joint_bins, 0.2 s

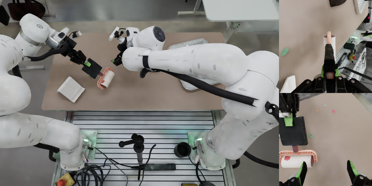R joints 57 5 -3 -123 44 165 -51, 422 143 185, 25 63 -73, 93 -37 -1, 87. L joints -13 -12 22 -134 -37 93 45, 375 300 170, -29 -70 -66, -25 -61 75, 20. Camera -164 10 971, 42 1 -91, 0 -100 -1

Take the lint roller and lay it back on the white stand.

123 120 124 121 125 123 127 255 133 119 132 122 142 124 132 1
